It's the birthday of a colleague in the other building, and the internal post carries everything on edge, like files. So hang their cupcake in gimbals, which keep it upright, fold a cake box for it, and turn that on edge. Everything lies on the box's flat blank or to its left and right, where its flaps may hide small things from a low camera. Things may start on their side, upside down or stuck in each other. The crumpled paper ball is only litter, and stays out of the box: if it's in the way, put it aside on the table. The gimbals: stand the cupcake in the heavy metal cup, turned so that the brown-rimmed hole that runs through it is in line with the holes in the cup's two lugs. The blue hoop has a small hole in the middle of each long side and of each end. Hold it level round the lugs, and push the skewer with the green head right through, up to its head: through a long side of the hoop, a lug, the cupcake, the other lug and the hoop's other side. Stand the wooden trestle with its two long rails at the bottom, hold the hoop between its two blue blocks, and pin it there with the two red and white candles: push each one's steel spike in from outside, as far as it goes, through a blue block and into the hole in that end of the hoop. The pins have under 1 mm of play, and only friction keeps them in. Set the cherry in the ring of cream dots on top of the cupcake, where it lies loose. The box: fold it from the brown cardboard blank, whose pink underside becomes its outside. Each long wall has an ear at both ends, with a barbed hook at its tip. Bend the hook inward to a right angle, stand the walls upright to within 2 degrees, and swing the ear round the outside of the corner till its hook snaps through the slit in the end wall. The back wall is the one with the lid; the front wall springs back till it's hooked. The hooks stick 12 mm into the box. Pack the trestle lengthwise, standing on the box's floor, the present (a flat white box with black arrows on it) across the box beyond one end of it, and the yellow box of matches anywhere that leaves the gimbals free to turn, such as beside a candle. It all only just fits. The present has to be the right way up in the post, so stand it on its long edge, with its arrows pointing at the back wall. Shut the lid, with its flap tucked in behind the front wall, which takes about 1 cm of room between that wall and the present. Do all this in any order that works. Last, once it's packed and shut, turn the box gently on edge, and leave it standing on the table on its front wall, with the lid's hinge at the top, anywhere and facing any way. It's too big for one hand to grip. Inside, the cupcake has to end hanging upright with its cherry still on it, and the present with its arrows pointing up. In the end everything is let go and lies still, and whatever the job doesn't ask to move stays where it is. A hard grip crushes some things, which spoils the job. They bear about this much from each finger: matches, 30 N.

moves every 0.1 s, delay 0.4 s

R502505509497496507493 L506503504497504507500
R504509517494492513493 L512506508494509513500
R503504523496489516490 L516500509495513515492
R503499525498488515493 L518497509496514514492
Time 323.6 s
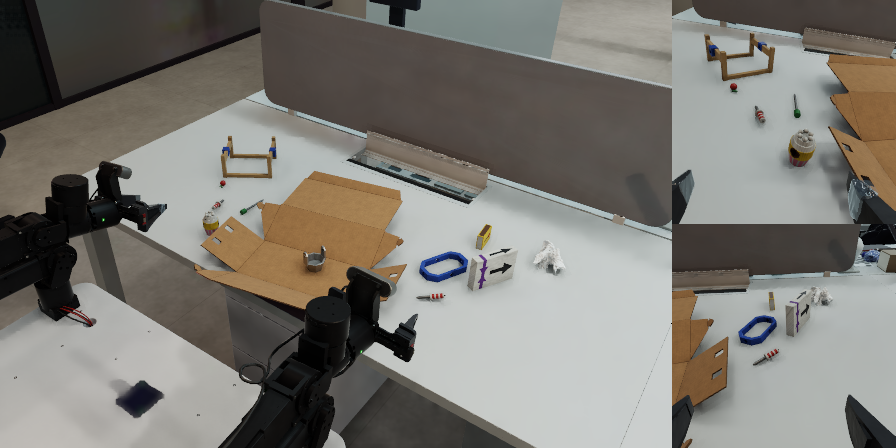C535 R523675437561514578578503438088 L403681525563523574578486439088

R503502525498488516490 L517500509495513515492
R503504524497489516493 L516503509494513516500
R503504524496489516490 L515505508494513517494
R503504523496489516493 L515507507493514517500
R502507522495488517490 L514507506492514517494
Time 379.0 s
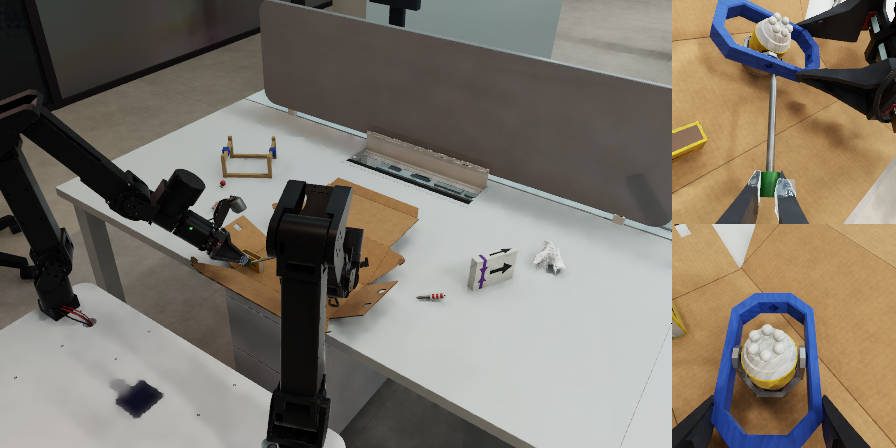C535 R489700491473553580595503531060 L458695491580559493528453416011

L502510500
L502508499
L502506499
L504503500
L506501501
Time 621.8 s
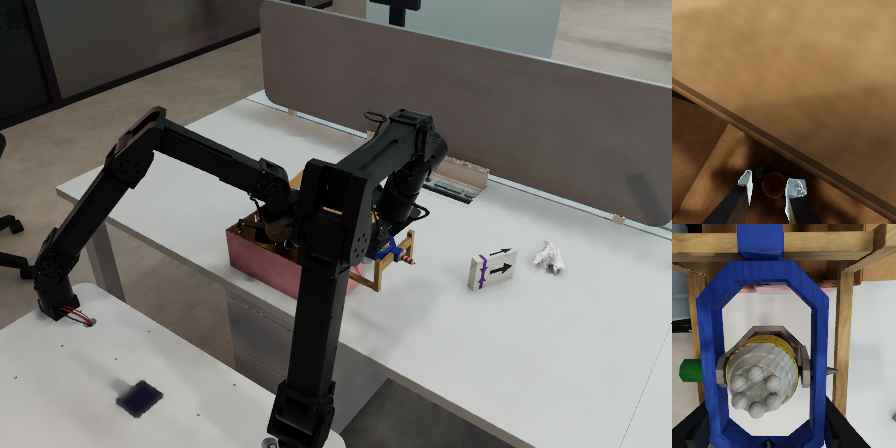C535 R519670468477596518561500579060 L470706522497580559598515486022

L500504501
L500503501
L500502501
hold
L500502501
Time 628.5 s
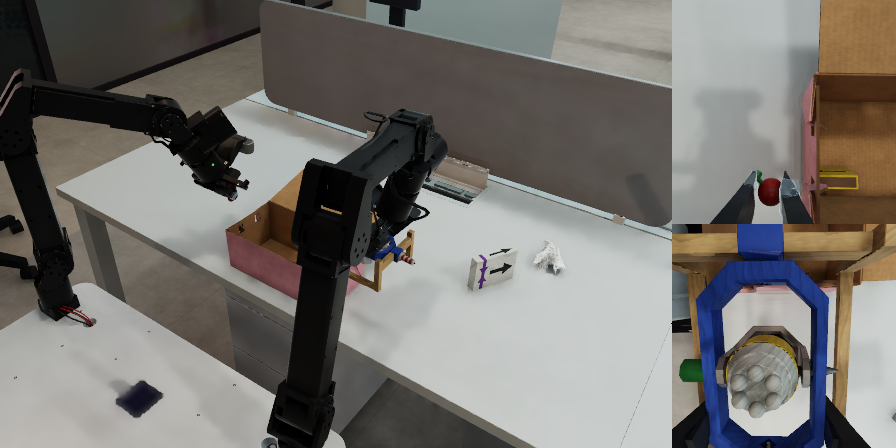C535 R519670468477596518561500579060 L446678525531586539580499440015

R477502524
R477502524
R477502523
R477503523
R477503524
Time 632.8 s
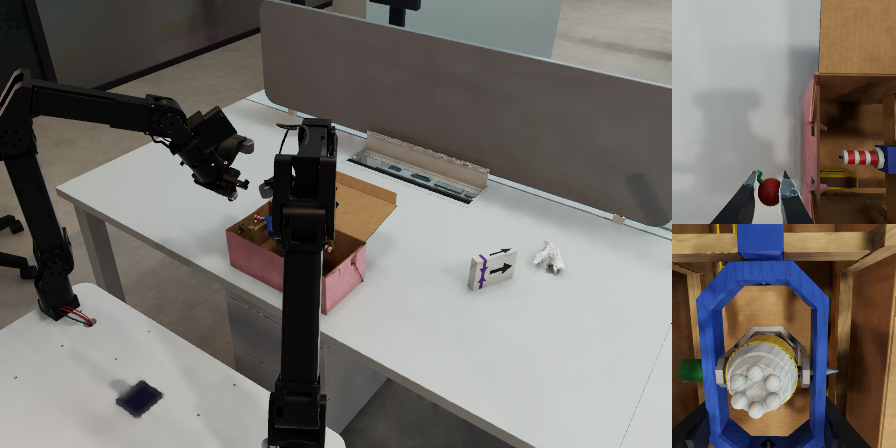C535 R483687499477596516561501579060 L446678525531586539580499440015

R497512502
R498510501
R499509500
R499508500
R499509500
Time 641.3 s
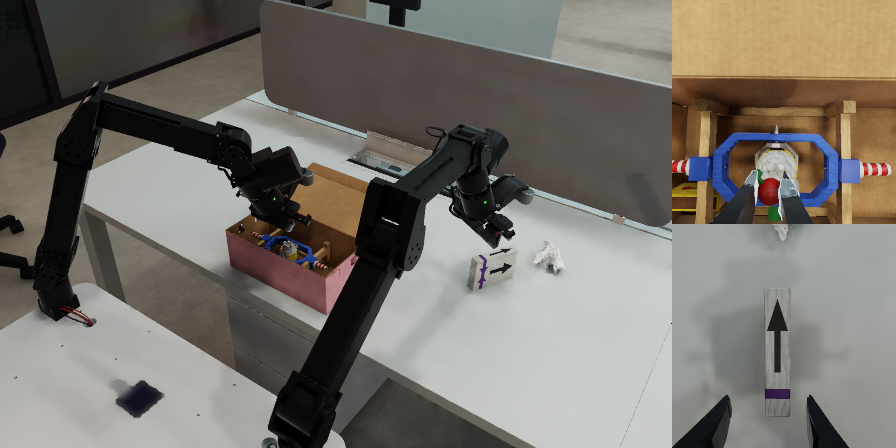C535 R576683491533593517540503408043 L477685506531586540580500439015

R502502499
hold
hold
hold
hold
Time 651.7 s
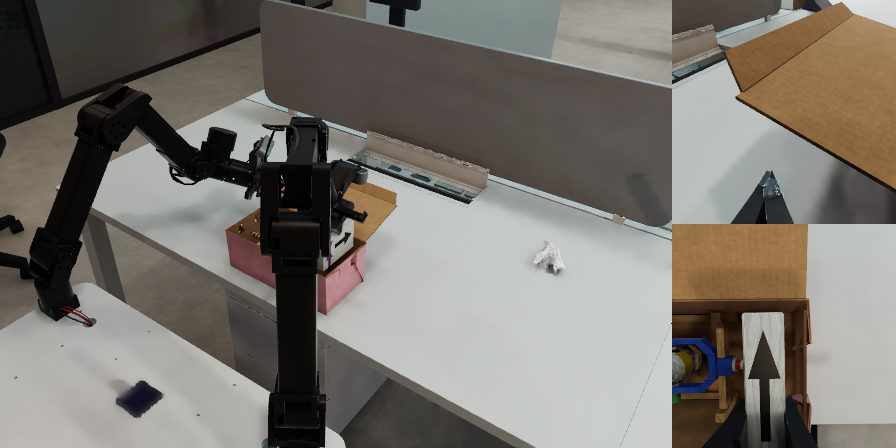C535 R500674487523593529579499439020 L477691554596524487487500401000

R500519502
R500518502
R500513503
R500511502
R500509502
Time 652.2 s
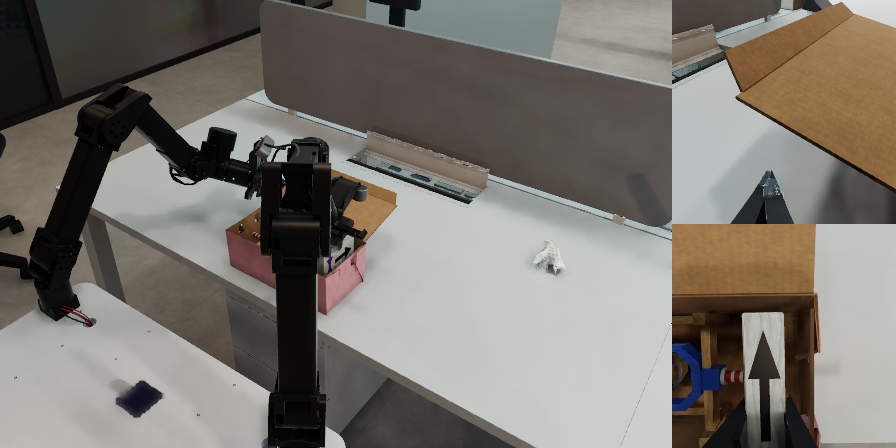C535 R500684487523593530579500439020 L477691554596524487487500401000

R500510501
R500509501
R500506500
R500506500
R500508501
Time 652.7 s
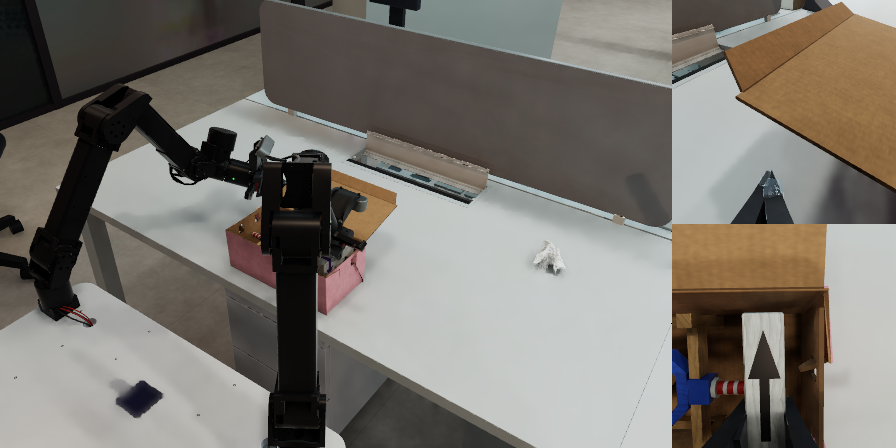C535 R500689487523592530579500438020 L477691554596524487487500401000

R500508501
R500505501
R500502500
hold
hold
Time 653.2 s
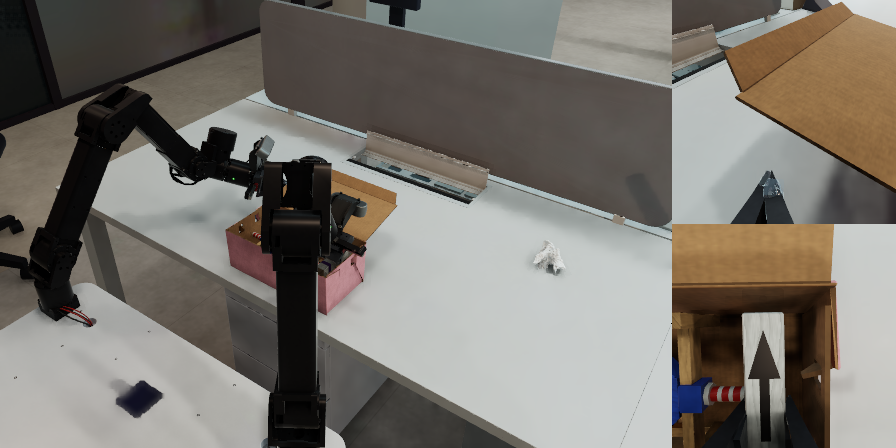C535 R500692487523592531579500438020 L477691554596524487487500401000

hold
hold
hold
hold
R500500500500500501514
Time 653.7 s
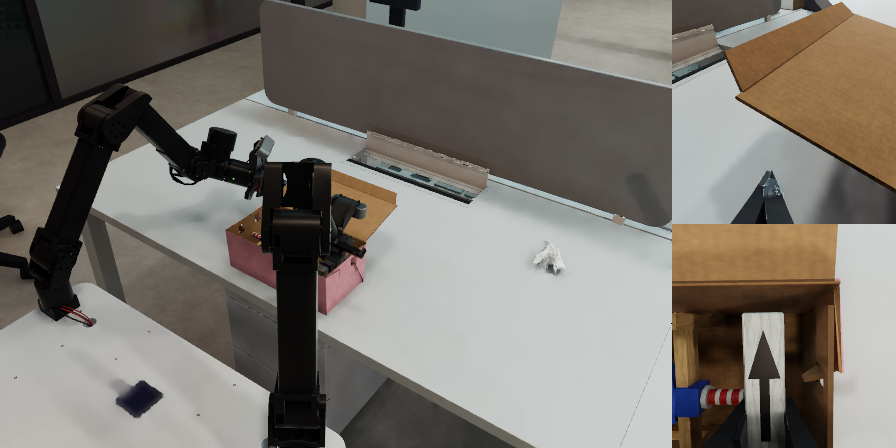C535 R500694487523592531579500439020 L477691554596524487487500401000

R500500500500500501506
hold
hold
hold
hold
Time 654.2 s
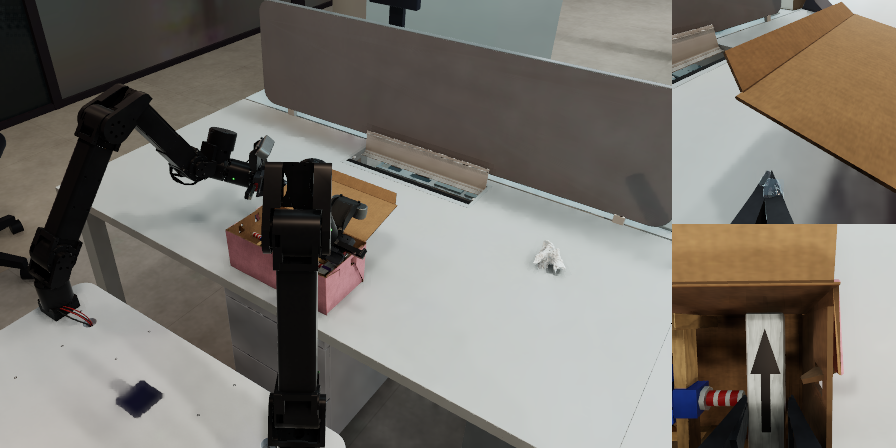C535 R500694488523592531579501439026 L477691554596524487487500401000

hold
hold
hold
hold
hold
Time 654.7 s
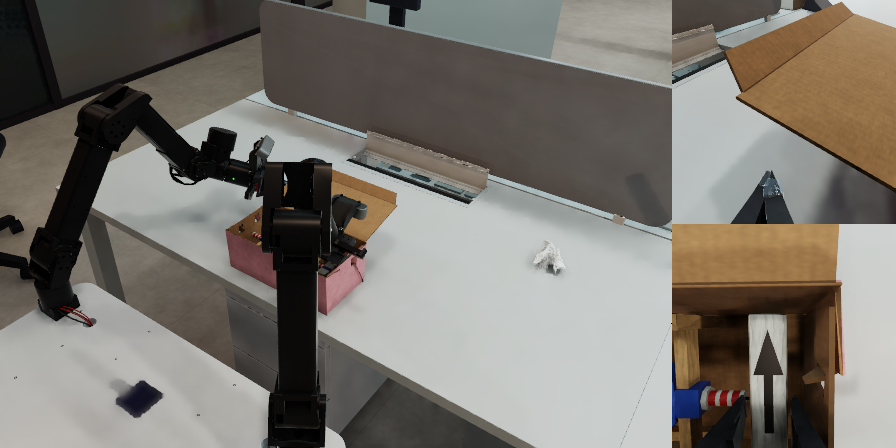C535 R500694488523592531579501439026 L477691554596524487487500401000

R498482499501496500500
R496465499501493500500
R493467500503487500500
R490483498503482500500
R489496497502478500500
R489497500503478499500
R489497502504478499500
R488498501504478500500
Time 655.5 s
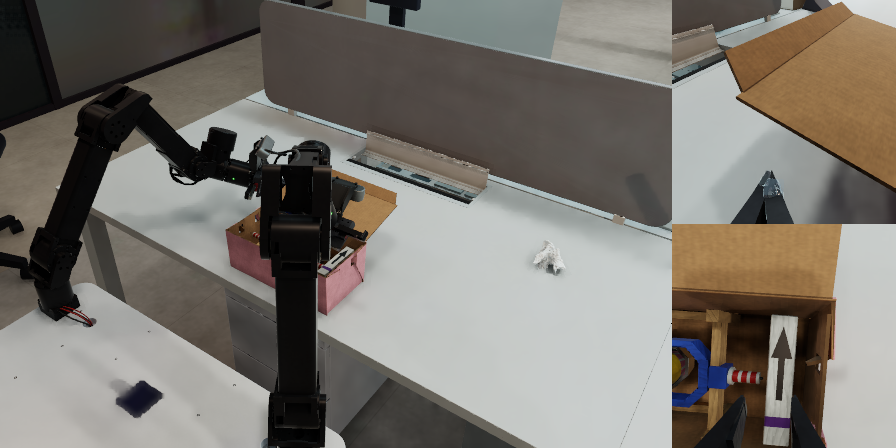C535 R498684487519591536585503448026 L477691554596524487487500401000

R488499501504478500500
R488499501505478500500
R488499502505477500500
R488499502505477500500
R487499501505477500500
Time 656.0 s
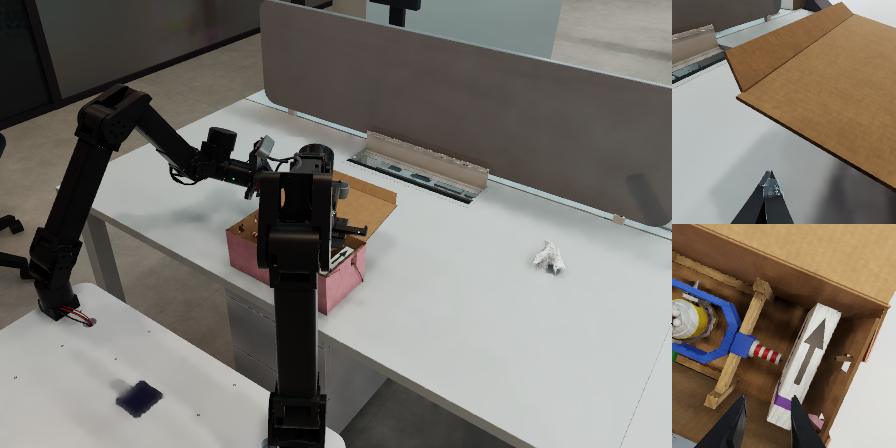C535 R494683485506590543598504479026 L477691554596524487487500401000

R487499500505478500500
R487499500505478500500
R487499501505478500500
R487499500504477501500
R487499500504477501500
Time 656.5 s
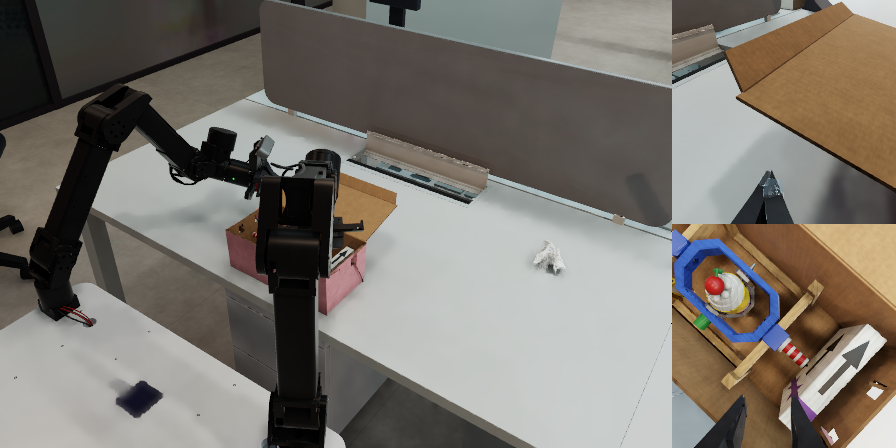C535 R489683485490588547599504513026 L477691554596524487487500401000

R487501499504477501500
R486501499504477501500
R487500499503479501500
R487500499503480501500
R490500498502484501500
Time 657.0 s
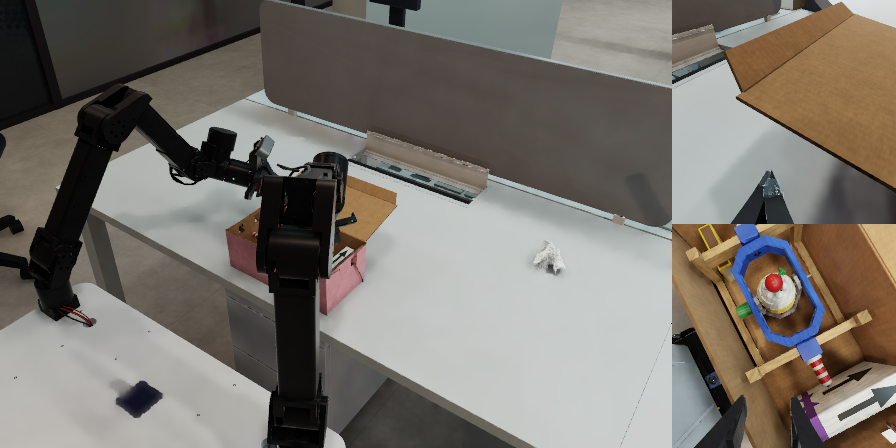C535 R485683484476585546590502542026 L477691554596524487487500401000

R490500498502485501495
R489500498503484501495
R490501498502485502500
R493501499501491502500
R495500500500496502500
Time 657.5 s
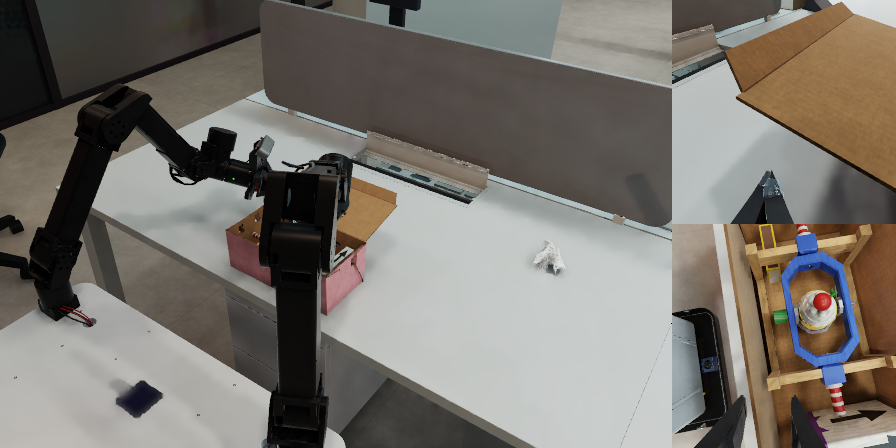C535 R480683483462584540572499569025 L477691554596524487487500401000

R496499500
R496500500
R496500500
R496500500
R497500500
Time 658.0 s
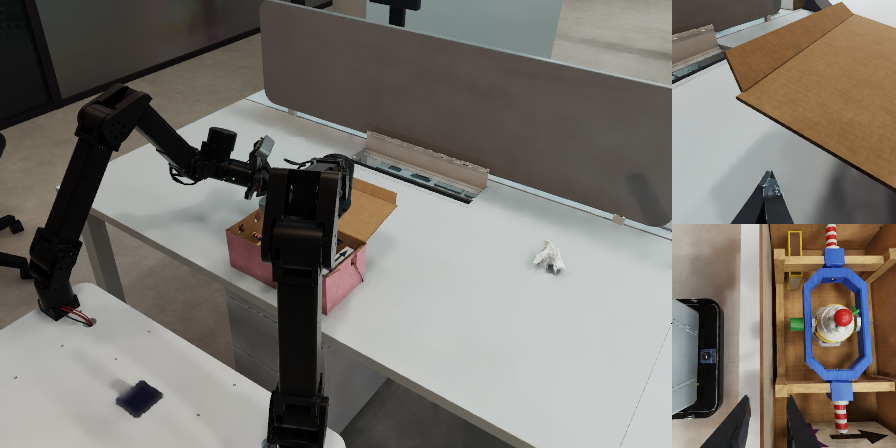C535 R479683482457583536562498579022 L477691554596524487487500401000

hold
hold
hold
R497505503
R493510505
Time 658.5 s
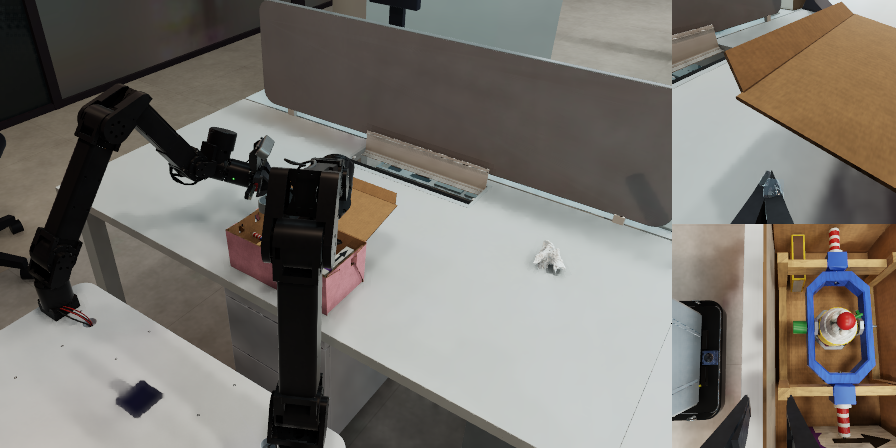C535 R478683482456582536561499579022 L477691554596524487487500401000

R491513506501500499500
R492513506
R496509505
R498508504501501499500
R498508503
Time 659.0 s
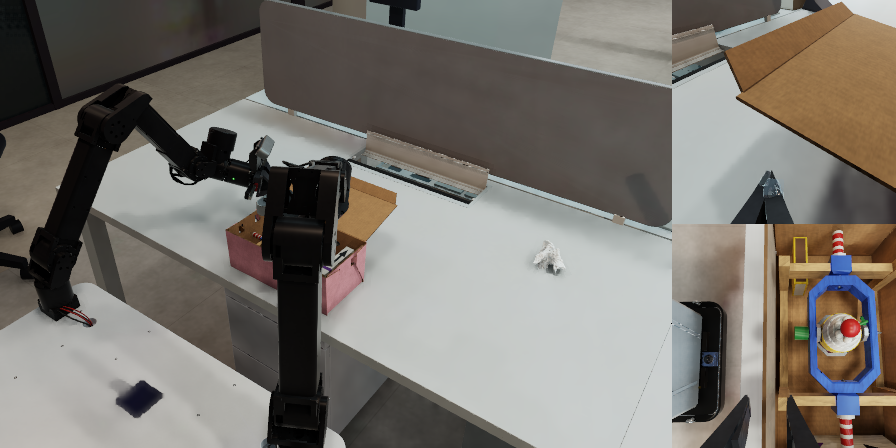C535 R477685483455582536561499580022 L477691554596524487487500401000

R497508503
R497507503
R500505502
R502504501
R502502501500501498478
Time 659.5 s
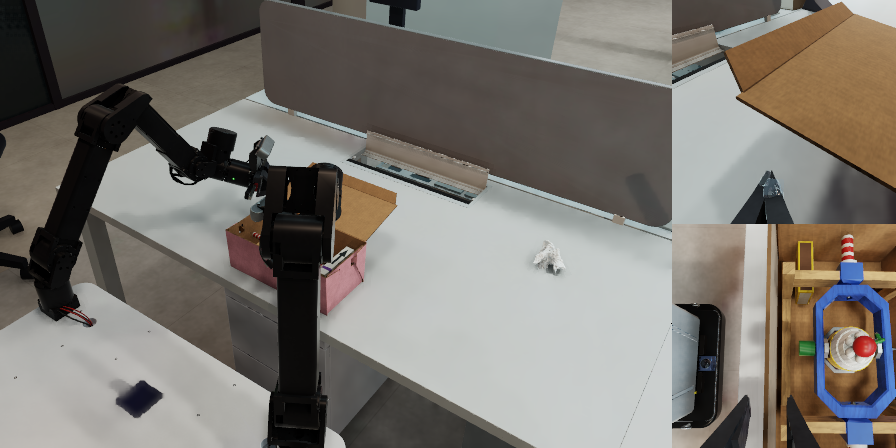C535 R474689485455581536560498580022 L477691554596524487487500401000

R502502501500501498478
R502502500500501498491
R502502500
R502502500
R502502500
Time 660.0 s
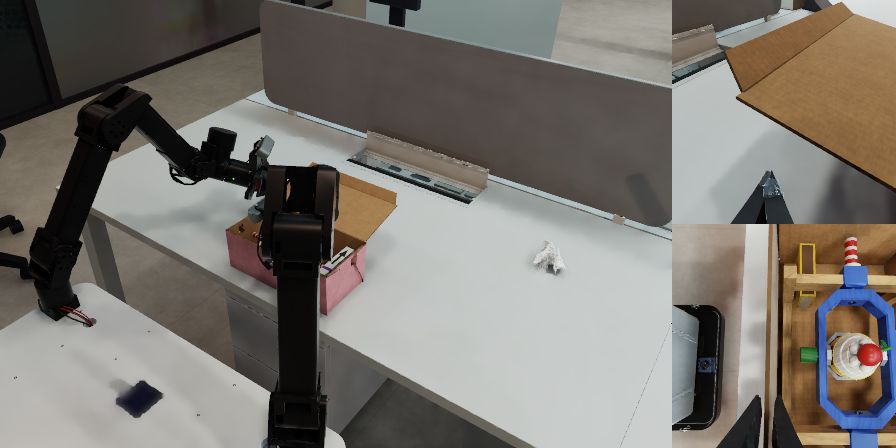C535 R472690486454581536560498580006 L477691554596524487487500401000

R502502500
R502502500
R502504502499500500498
R503507503497500502498
R503507503496500502498
R503507500497500501498
R502506498497501500498
R502507497497501500498
R502507497497501500498
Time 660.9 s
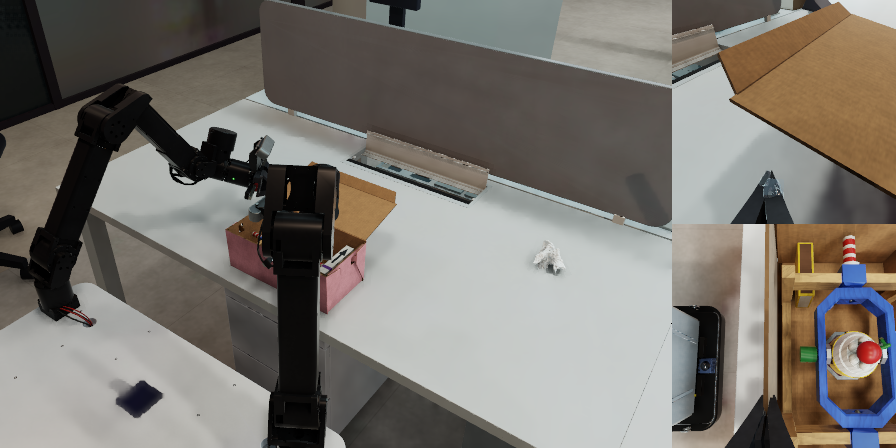C535 R472690487454581536560498580002 L477691554596524487487500401000

R502506497497501500498
R502506497497501500498
R502507497497501501498
R502506497497501501498
R502506497497501500498
R502507497497501500498
R502507497497501500498
R502507497497501500498
R502506497497501500498
R502506497497501500498 L510499500500503502500
R502507497497501501498 L520498499500506504500
R502506497497501501498 L520495496500507505500
R502506497497501500498 L514494495499507505500
R502507497497501500498 L505489497499504504500
R502507497497501500498 L500485496
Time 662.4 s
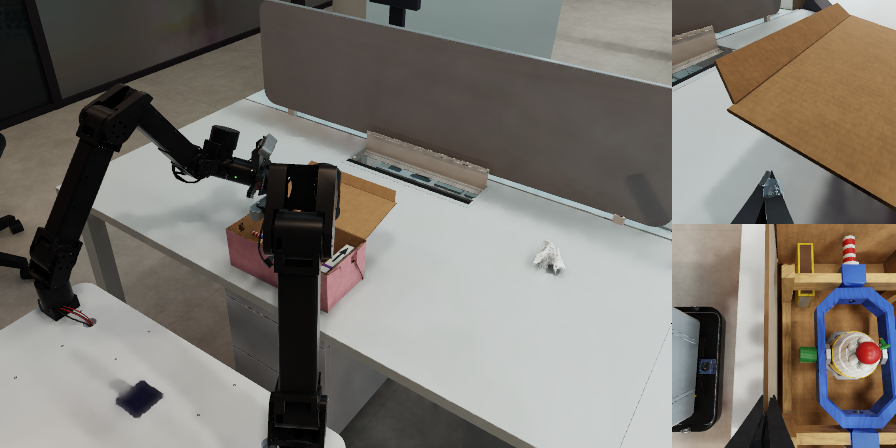C535 R473690487454581536560499580002 L479690555596525486485501401000

R502506497497501500498 L498480495
R502506497497501500498 L499474496
R502506497497501500498 L498472494
R502506497497501501498 L497473493
R501506497497501501498 L496474491
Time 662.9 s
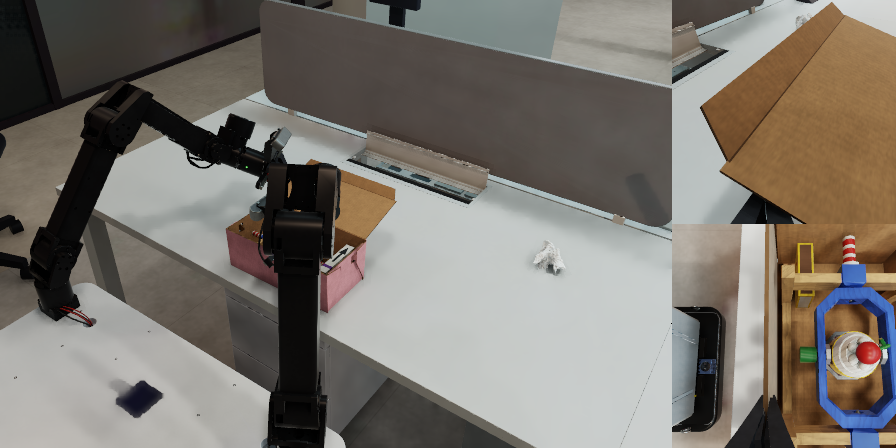C535 R473690487454581536560499580002 L484686554593531480479498402000

R502506497497501500498 L496476489
R502506497497501500498 L494477487
R502506497497501500498 L494478485
R501506497497501500498 L493479483
R501506497497501500498 L493480481
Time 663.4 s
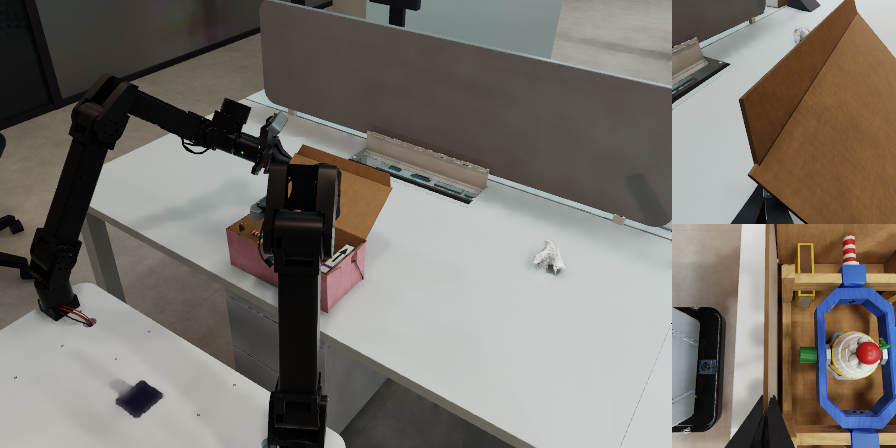C535 R473690487453581536560499580002 L482676553593531480480499402000

R501506497 L492481479
R501506497 L491481477500503498500
R501506497 L495486482499503498500
R502506497 L500491487499503498500
R502506497 L502494490499503499500
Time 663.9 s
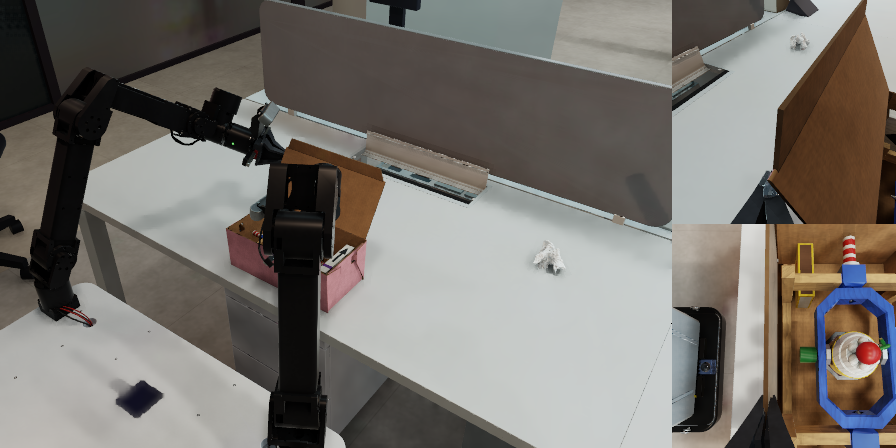C535 R473690487453581536560499580002 L479669549593531481481500402000

R501506497 L502495490500503499500
R501506497497500500498 L502495490500503499500
R501506497497501500498 L502495490499503499500
R501506497497501500498 L502495491499504499500
R502506497 L502496492499504499500
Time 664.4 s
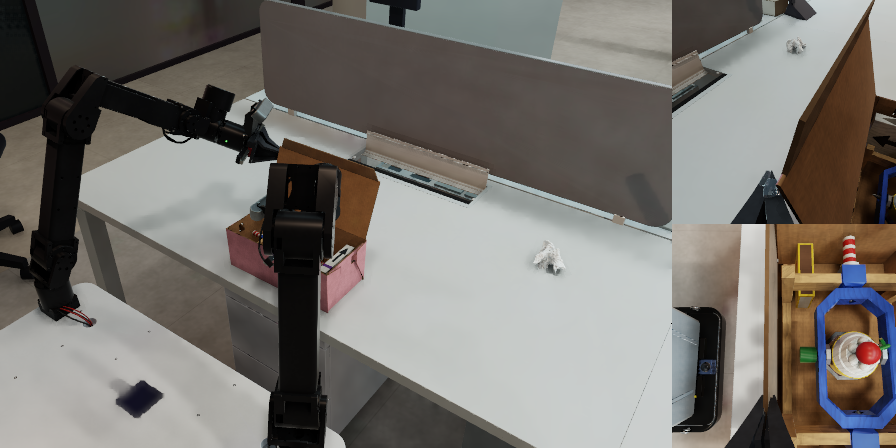C535 R473690487453581536560499580002 L476666546593531482481500402000

R502506496 L501497493499503499500
R501506496 L501497494500503498500
R501506496 L501498495
R501506495 L501499497
R500506495 L501499498
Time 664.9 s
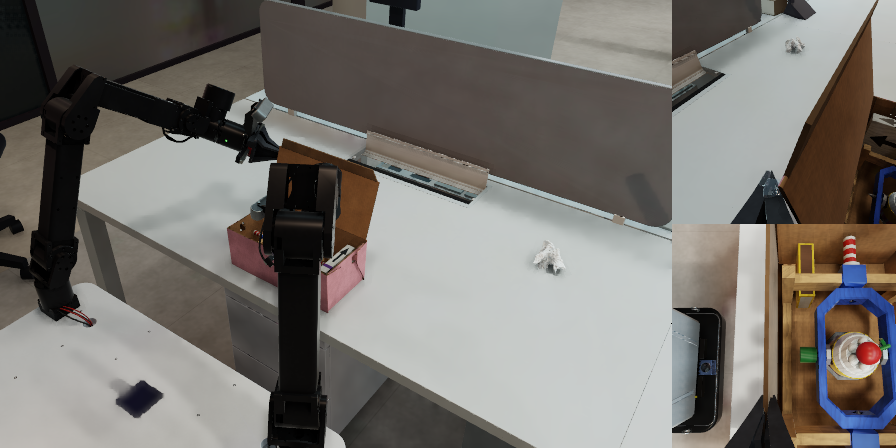C535 R473690488454581536560499580003 L476665545593531482481499402000

R500506495
R500506495
R500506495
R500506495 L491498502501502501500
R500506495 L483496504502504502500
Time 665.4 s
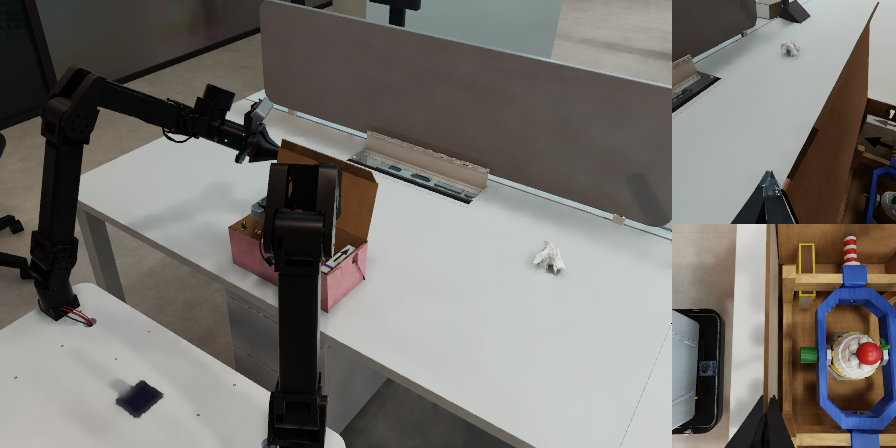C535 R473690488454581537561499579003 L476664544593530480479500402000

R500506495 L479496507502504503500
R500506495 L479498514503501503500
R500506495 L483503517503497504500
R500506495497499500498 L485509515506501507514
R500506495 L487512514510507509513
R500506495 L488515513508505508510
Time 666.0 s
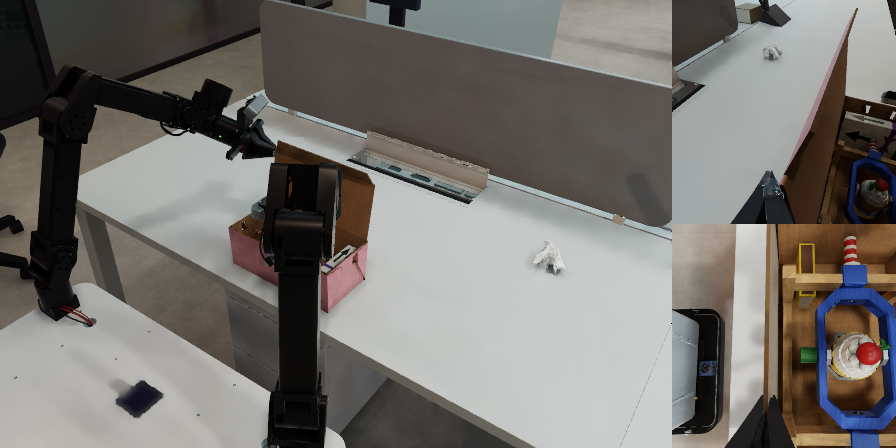C535 R473690488454581537561499579003 L473661541591529472470501405000

R500506495 L487520507507507509519
R500506495 L488519506509510510519
R500506495 L487520503510513512523
R500506495 L486523501511515513514
R500506495 L486521504508508512507
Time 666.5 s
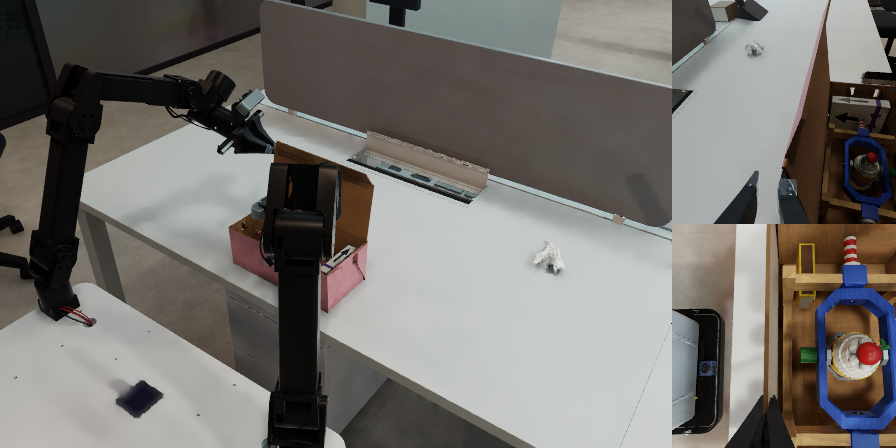C535 R473690488454581537561499579003 L470660542586534462456510411017

R500506495 L485520507505501510500
R500506495 L487516511503497509500
R500506495 L489515513503496508500
R500506495 L489515513503496508500
R500506495 L489515513503496508500
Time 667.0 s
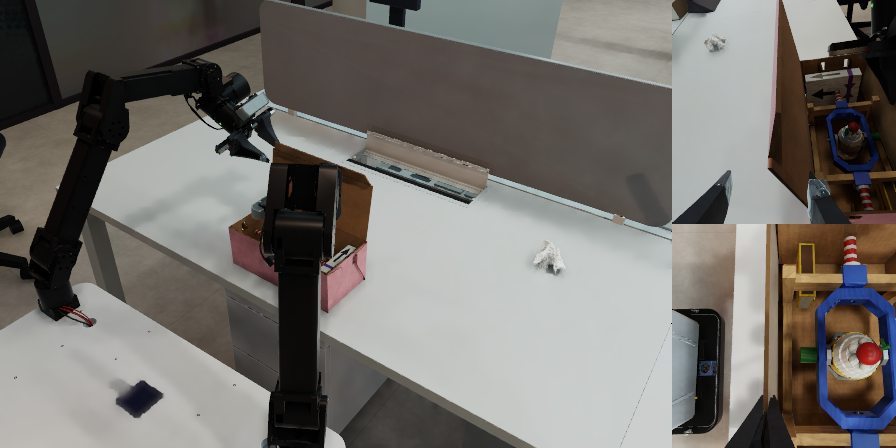C535 R473690488454581537561499579003 L469661539574543449438517424044

R500506495 L491513509502497507500
R500506495 L494509506501498505500
R500506495 L497505503
R500506495 L499502501
R500506495
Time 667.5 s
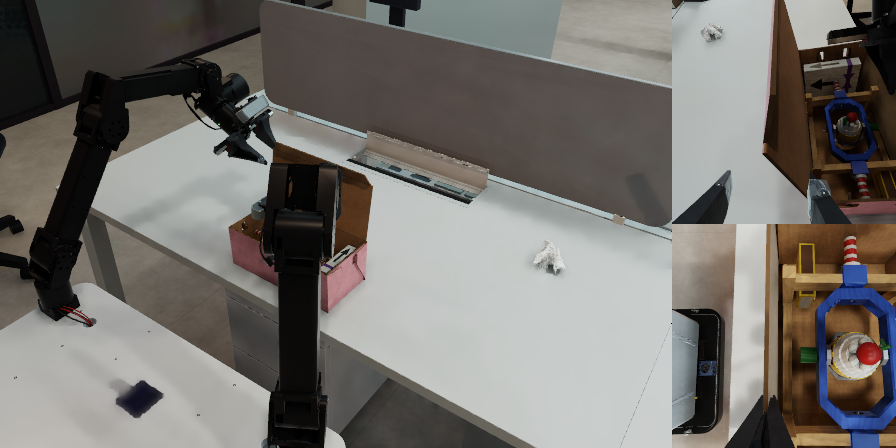C535 R473690488454581537561499579003 L468663540573547451438516423044

R500506495
R500506495
R500506495
R500506495
R500506495 L504505489499500500495
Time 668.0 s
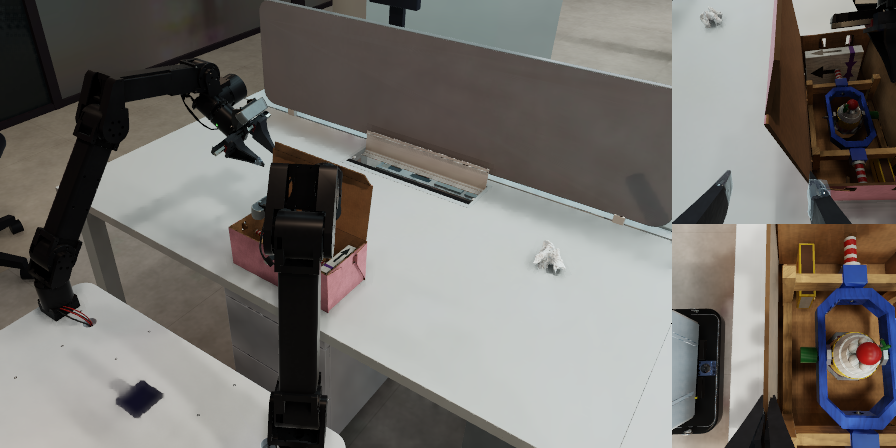C535 R473690488454581537561499579003 L466665542572550452439515422044

R501506495 L507509479497500500495
R500506495 L507504483
R500506495 L510500491500499498495
R501506495 L513502493501499498495
R500506495 L510502496
R500506495 L503498493501500499487
R500506495 L495496493501499499487
R500506495 L495496496501499499493
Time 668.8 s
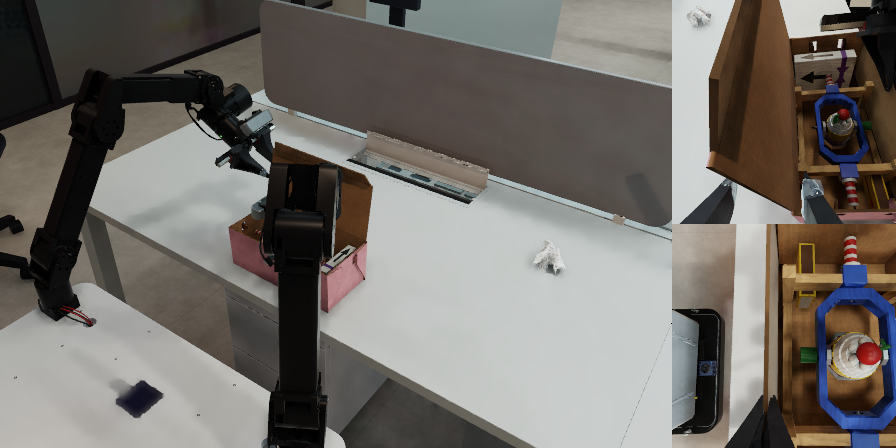C535 R473690488454581537561499579003 L469670535571550451438512422036

R500506495 L497496497501499499489
R500506495 L496497494501500499490
R501506495 L494497492500500499494
R501506495 L495498493
R501506495 L498498496499500500495
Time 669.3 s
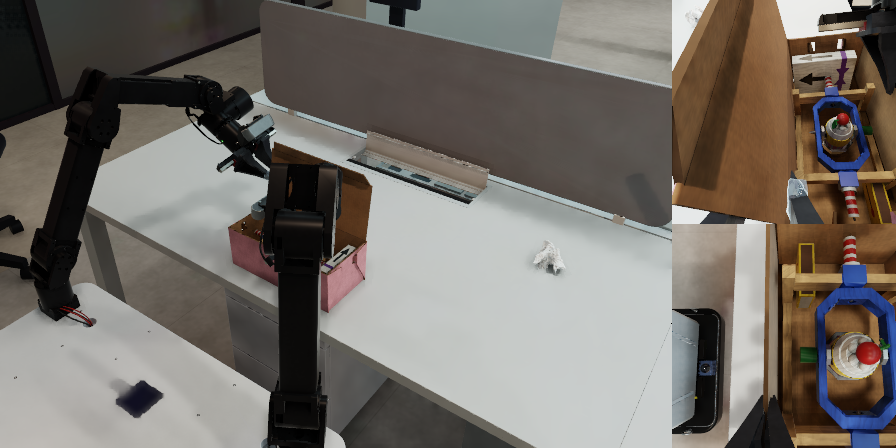C535 R473690488454581536561499579003 L470671533572550452439513422023

R500506495 L500497498498500500495
R500506495 L501498499497500501489
R501506495 L502497500497501501492
R501506495497500500498 L502498500
R501506495497500500498 L502498500
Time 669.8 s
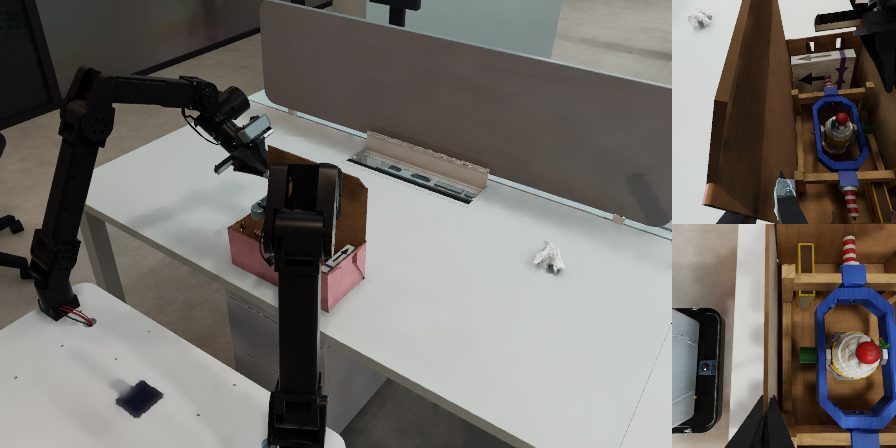C535 R473690488454581536560499580002 L469670532573550453439516422010

R500506495497500500498 L502497500
R500506495497500500498 L502498500
R501506495497500500498 L502498500
R501506495497500500498 L502498500
R501506495497500500498 L502498500
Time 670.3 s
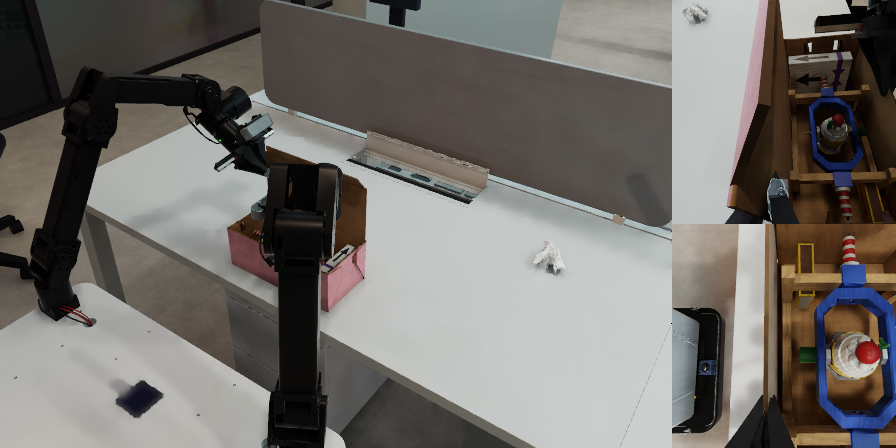C535 R473690488453581536560499580002 L469670532571551452439511421004

R501506495497500500498 L502498500
R501506495497500500498 L502498500
R500506495497500500498 L502498500
R500506495497500500498 L502498501
R501506496497500500498 L502498501
R501506495497500500498 L502498501
R501506495497500500498 L502498500
R501506495497500500498 L501498500
R500506495497500500498 L501498500
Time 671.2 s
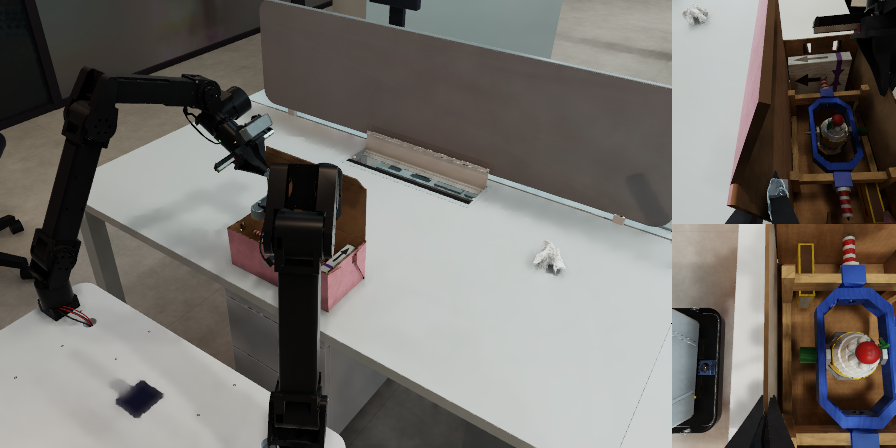C535 R473690488454581536560499580002 L469670532571550451439511422004

R500506495497500500498
R500506495497500500498
R500506495497500500498
R500506495497500500498
R500504496498500500514
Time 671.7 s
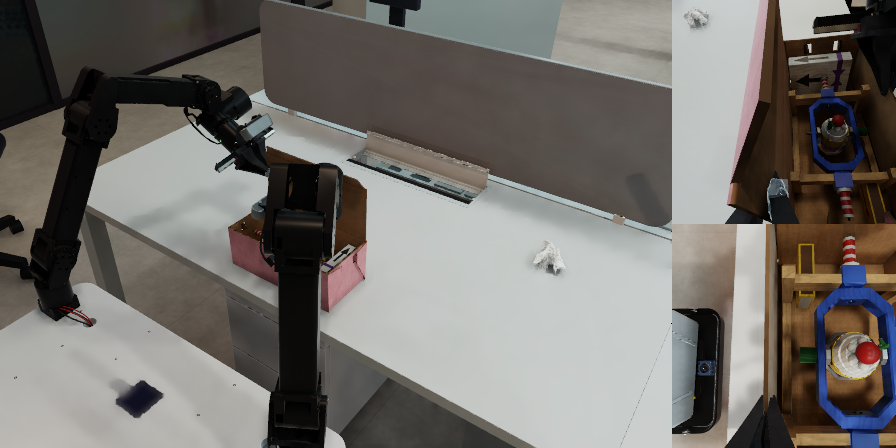C535 R473690488454581537561499579002 L469670532572550451438513422004

R500503497498500500509
R498499500500500501516
R497489506504499503509 L497500500
R497489505504499503506 L497500500
R496489505503499503500 L498500500
R500481500503499503500
R506473496503500503500
R509467493502500503500
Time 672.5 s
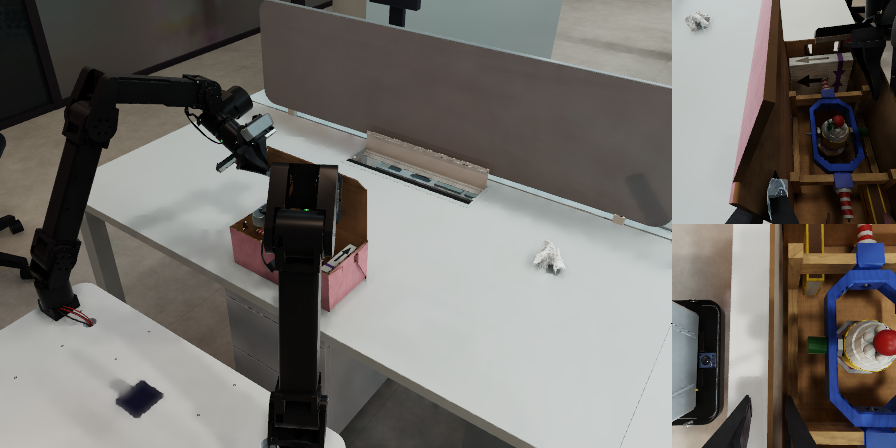C535 R474694487456583534561500579020 L470670532572549451438514423004

R508465493503499504500
R504454497504498504500
R501442502506498504500
R498434506508498504500
R498436504507498504500
